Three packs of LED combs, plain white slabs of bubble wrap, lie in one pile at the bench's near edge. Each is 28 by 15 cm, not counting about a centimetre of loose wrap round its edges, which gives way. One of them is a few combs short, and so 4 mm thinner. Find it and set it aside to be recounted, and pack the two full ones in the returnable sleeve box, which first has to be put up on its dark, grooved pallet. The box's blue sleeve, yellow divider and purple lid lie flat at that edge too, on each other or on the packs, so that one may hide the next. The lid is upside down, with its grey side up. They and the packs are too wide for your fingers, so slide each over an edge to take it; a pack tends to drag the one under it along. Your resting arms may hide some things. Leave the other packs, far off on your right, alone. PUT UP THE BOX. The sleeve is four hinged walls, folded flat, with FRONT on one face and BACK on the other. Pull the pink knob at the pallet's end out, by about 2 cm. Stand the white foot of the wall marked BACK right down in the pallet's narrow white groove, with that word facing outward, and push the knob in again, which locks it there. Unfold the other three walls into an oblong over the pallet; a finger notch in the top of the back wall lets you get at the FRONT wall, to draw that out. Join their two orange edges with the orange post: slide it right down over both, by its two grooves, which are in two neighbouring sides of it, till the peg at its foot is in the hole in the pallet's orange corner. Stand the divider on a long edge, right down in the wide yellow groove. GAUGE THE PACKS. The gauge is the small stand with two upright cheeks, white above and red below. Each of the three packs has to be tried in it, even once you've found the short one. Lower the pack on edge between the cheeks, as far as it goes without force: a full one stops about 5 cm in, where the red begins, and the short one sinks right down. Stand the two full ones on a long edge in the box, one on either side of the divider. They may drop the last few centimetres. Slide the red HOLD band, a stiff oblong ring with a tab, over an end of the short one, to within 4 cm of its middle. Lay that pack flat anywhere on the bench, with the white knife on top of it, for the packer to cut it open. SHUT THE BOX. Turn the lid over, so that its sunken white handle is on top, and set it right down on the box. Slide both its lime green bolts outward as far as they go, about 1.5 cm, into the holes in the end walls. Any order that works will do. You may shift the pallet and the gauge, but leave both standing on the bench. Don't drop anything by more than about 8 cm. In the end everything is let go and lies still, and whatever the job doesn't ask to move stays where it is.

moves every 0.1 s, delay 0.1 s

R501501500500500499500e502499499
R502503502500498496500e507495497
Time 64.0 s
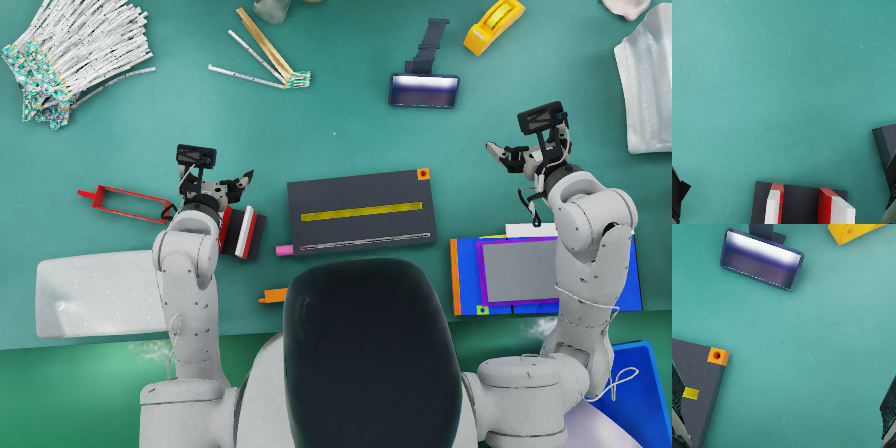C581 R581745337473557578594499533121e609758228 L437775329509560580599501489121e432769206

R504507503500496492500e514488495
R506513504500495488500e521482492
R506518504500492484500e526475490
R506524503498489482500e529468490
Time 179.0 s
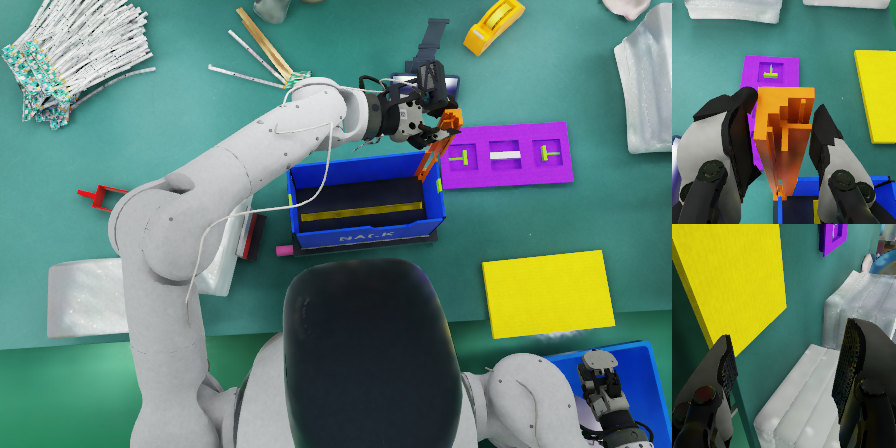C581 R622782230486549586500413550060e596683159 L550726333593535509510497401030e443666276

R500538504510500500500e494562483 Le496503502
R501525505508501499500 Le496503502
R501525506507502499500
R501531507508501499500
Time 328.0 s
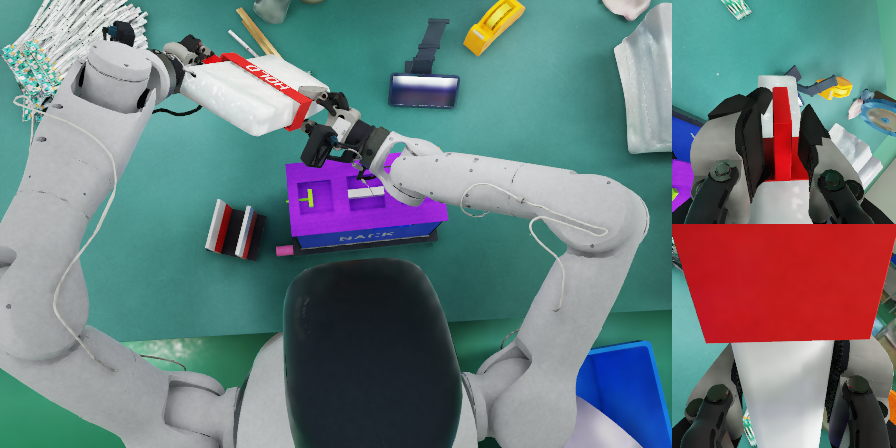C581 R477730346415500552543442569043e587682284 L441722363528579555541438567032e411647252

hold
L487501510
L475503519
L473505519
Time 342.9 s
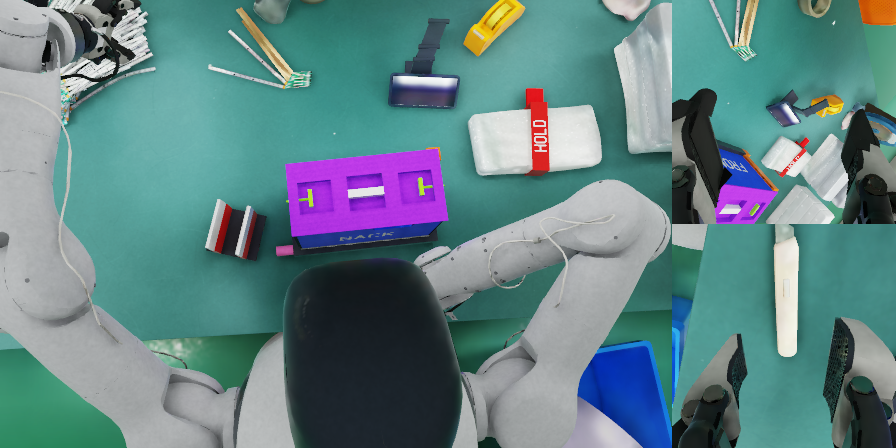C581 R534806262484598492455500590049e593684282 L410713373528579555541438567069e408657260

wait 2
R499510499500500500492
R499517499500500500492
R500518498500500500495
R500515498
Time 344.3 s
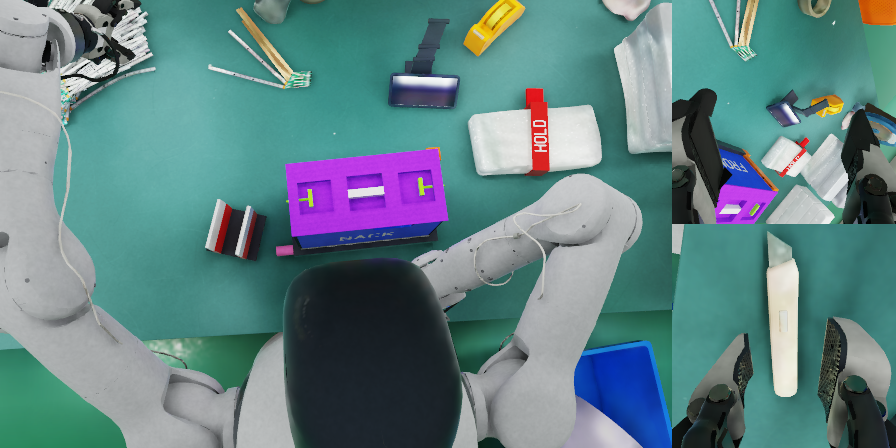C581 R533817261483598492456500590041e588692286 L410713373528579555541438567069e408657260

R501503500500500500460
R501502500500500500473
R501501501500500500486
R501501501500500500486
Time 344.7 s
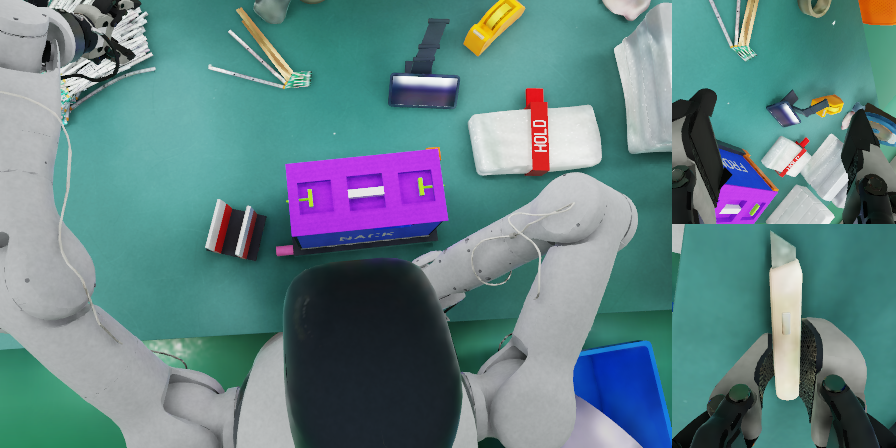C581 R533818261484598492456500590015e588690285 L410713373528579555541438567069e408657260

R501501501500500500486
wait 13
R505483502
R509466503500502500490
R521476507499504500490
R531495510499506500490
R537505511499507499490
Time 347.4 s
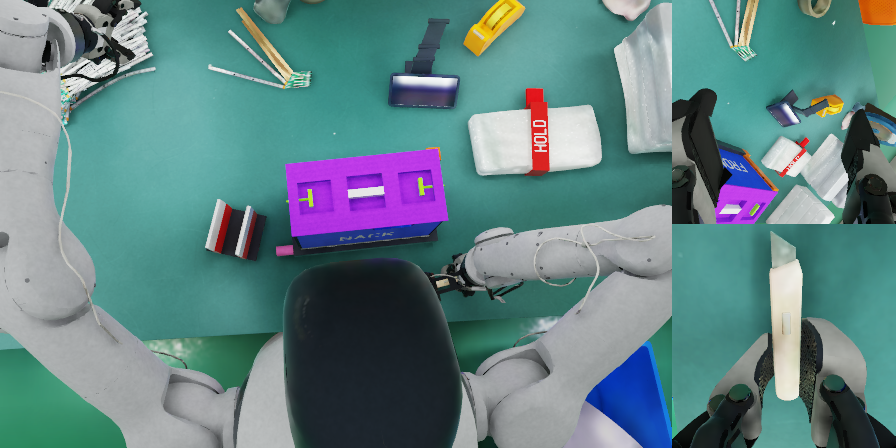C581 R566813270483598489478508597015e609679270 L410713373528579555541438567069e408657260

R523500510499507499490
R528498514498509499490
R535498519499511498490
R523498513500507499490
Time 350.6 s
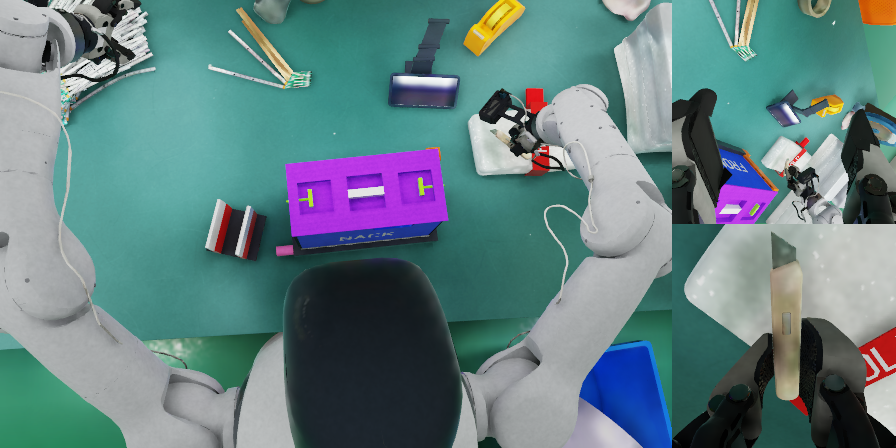C581 R597799349486598511565500576015e599687280 L410713373528579555541438567069e408657260

R500507509
R500511502
R500512499
R500509500
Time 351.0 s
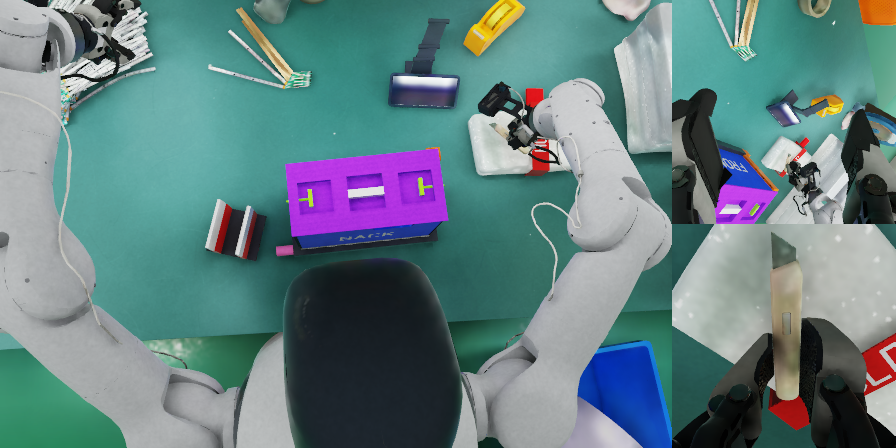C581 R597802351486598511566501575015e597691282 L410713373528579555541438567069e408657260

R500507500
R500506500
R500506501
R500506501
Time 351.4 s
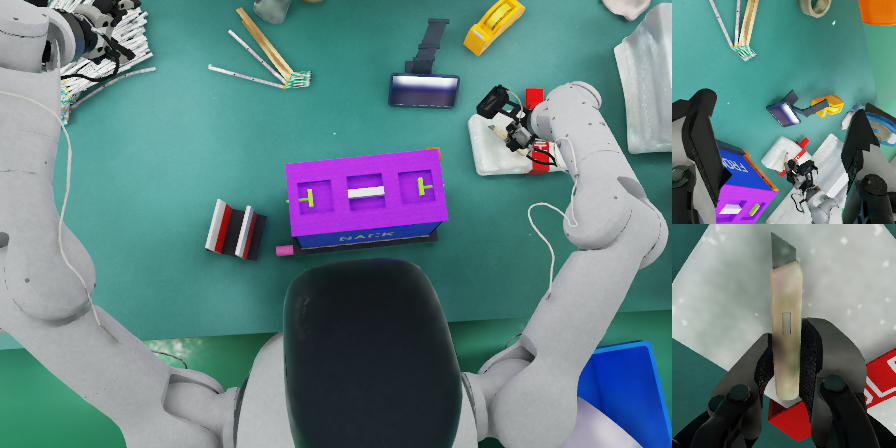C581 R597805351486598511566501575015e597693282 L410713373528579555541438567069e408657260

R500505500
R500502500500500500526
R501500500500500500526
R501499500500500500521
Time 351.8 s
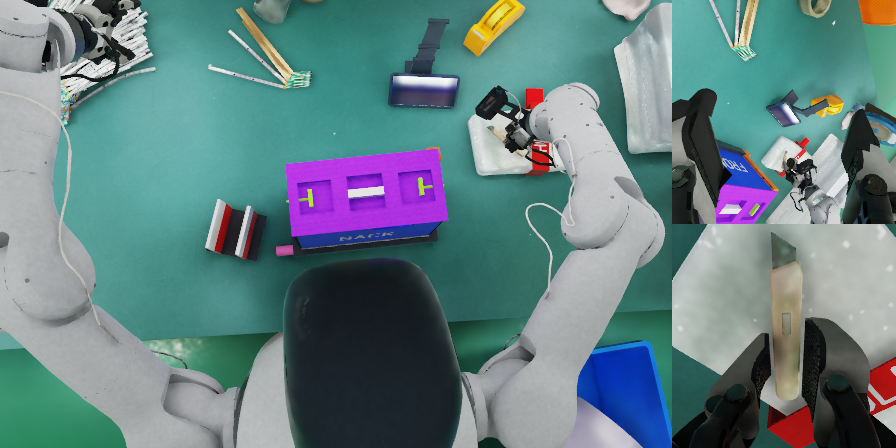C581 R597806351486598512566501575035e597694282 L410713373528579555541438567069e408657260

R500499500500500500505
hold
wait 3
R501479499
R501458497
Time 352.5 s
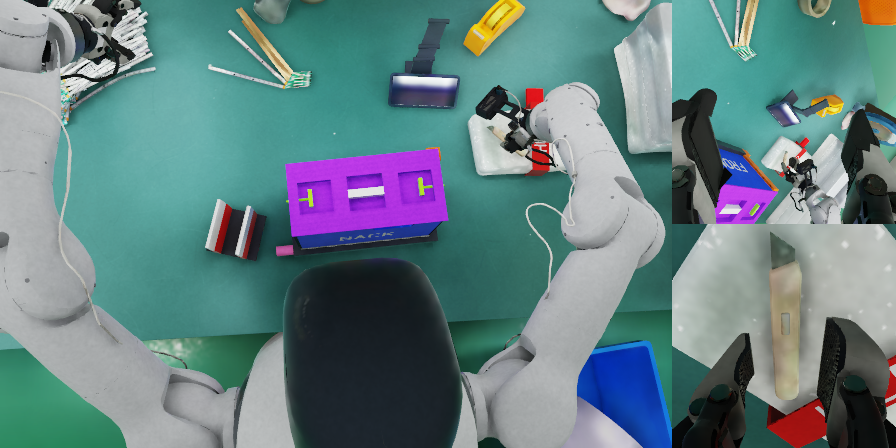C581 R597804350486599511566501575040e598691281 L410713373528579555541438567069e408657260

R503449491501500500510
R504452481501500500510
R506454474501500500517
R506454473501500500512
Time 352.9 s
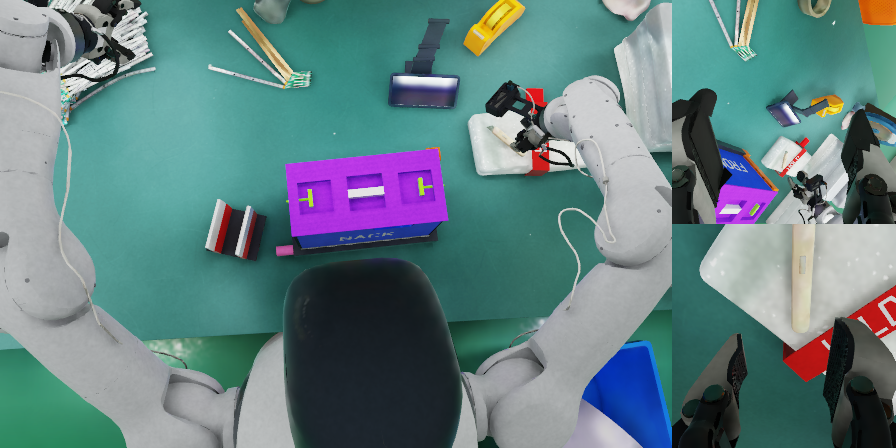C581 R598784343487598511565500576053e603677272 L410713373528579555541438567069e408657260

R506454472501501500517
R506454473501501501511
R503472484501500501506
R501490496
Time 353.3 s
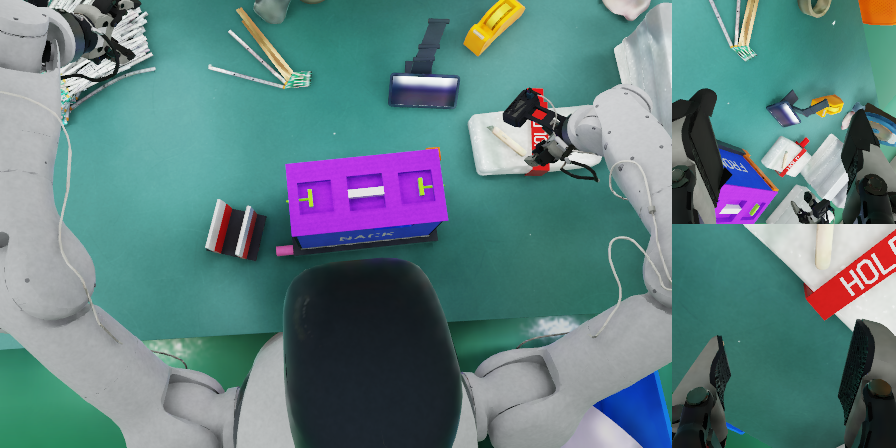C581 R600768334486598512566500575070e609666261 L410713373528579555541438567069e408657260

hold
hold
hold
hold
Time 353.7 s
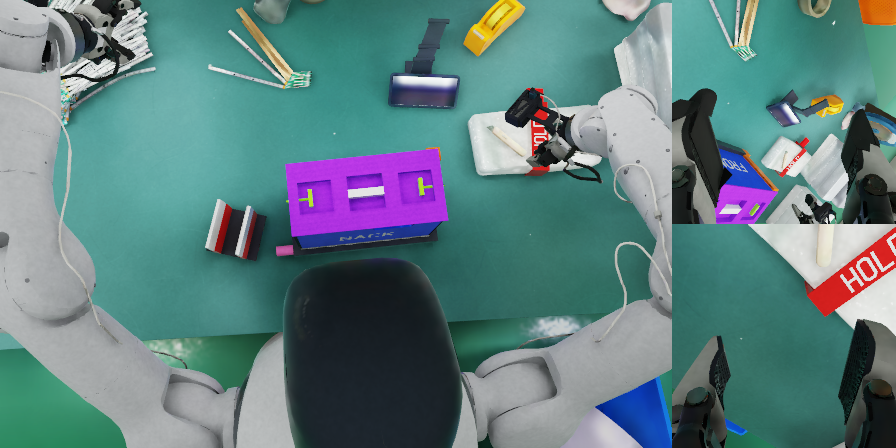C581 R600768334486598512566500575070e610665259 L410713373528579555541438567069e408657260

hold
hold
hold
hold
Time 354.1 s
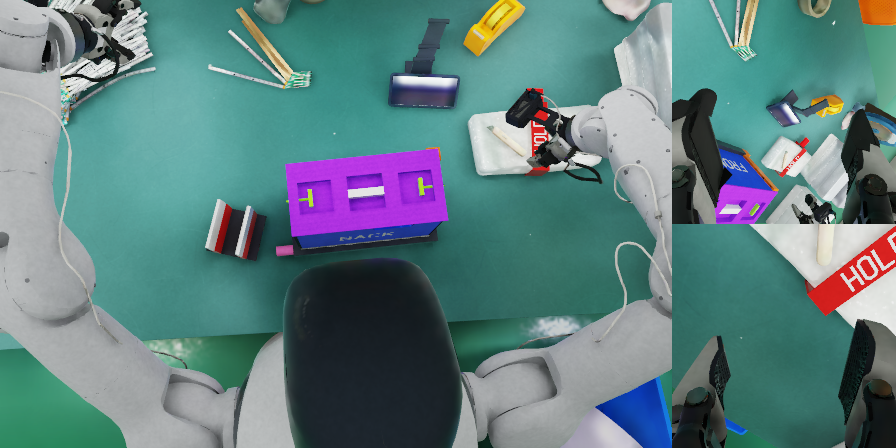C581 R600768334486598512566500575070e610665259 L410713373528579555541438567069e408657260

hold
hold
hold
hold
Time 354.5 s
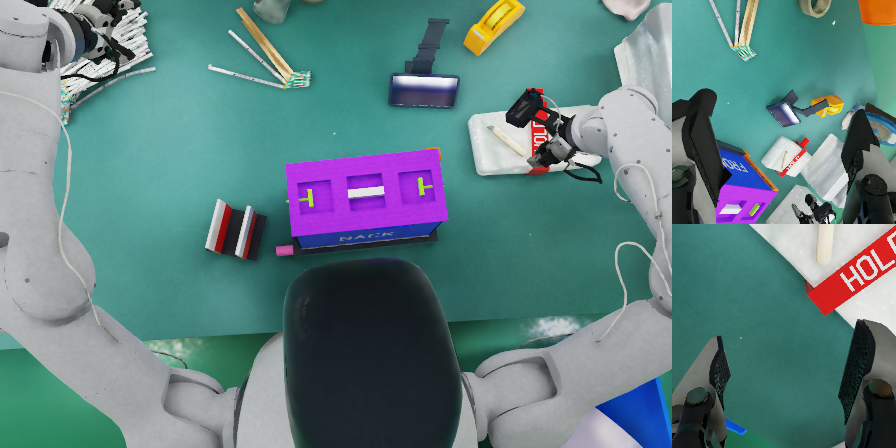C581 R601768334486598512566500575070e610665259 L410713373528579555541438567069e408657260

hold
hold
hold
hold
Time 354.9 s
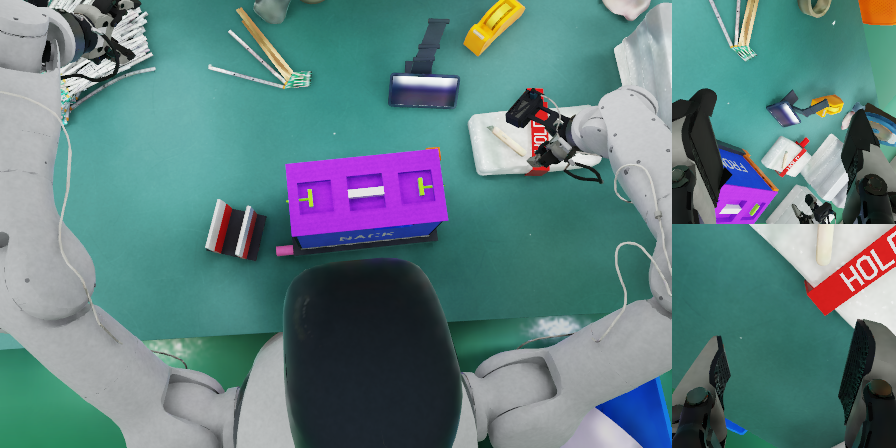C581 R601768334486598512566500575070e610665259 L410713373528579555541438567069e408657260

done
